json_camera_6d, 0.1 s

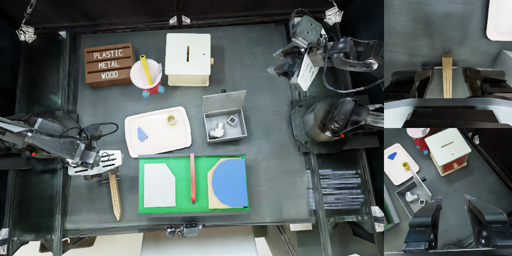R 218 -172 647, -62 -15 77, 45 -87 19, 36. L -269 146 787, 4 37 93, 98 -20 3, 44. Camera 852, -1 -21 -98
{"right": {"position": [0.218, -0.172, 0.647], "rotation": [-0.645, -0.462, -0.609, 0.447, -0.874, 0.191], "gripper": 0.036}, "left": {"position": [-0.269, 0.146, 0.787], "rotation": [-0.198, -0.909, 0.367, 0.979, -0.200, 0.032], "gripper": 0.044}}

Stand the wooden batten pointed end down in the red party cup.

{"right": {"position": [0.218, -0.172, 0.647], "rotation": [-0.645, -0.462, -0.609, 0.446, -0.875, 0.191], "gripper": 0.036}, "left": {"position": [-0.273, 0.149, 0.791], "rotation": [-0.201, -0.908, 0.366, 0.979, -0.197, 0.049], "gripper": 0.044}}
